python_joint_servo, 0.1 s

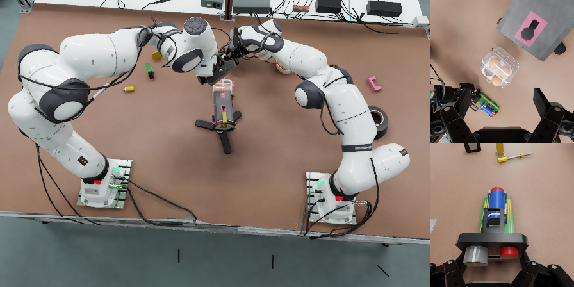R joints 28 69 5 -56 48 136 -94, 670 9 17, -1 68 -74, 100 1 -1, 78. L joints -34 5 -17 -119 2 139 87, 391 34 266, 15 -19 -97, -61 75 -25, 88. Camera -302 10 1276, 36 1 -93, 6 -100 1
right.servo_j([0.493, 1.207, 0.088, -0.986, 0.842, 2.380, -1.646])
right.gripper.move(0.078)
left.servo_j([-0.592, 0.090, -0.297, -2.083, 0.032, 2.422, 1.526])
left.gripper.move(0.088)

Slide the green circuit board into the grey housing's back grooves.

right.gripper.move(0.037)
left.servo_j([-0.633, 0.006, -0.341, -2.111, 0.095, 2.331, 1.480])
